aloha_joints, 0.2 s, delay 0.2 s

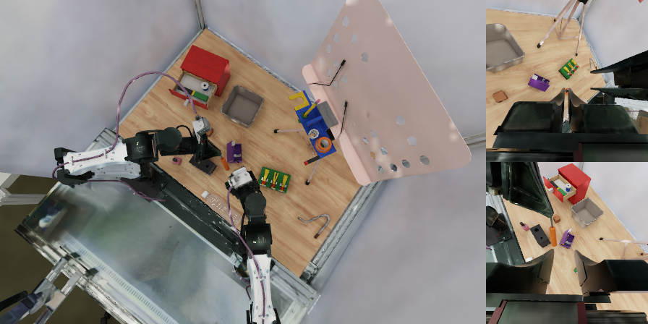R joints 41 61 61 -23 -17 -13, 235 -50 279, 48 79 -38, 87 -48 9, 43. L joints -41 62 62 -22 4 -30, 253 55 285, 66 -65 -39, -46 -75 48, 4. Camera 170 -107 1087, 13 8 -99, 60 -80 1
[-0.710, 1.084, 1.079, -0.387, 0.064, -0.516, 0.05, 0.712, 1.065, 1.072, -0.409, -0.298, -0.230, 0.48]

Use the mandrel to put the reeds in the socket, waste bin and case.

[-0.715, 1.118, 1.139, -0.321, 0.072, -0.628, 0.00, 0.724, 1.055, 1.060, -0.398, -0.308, -0.243, 0.47]
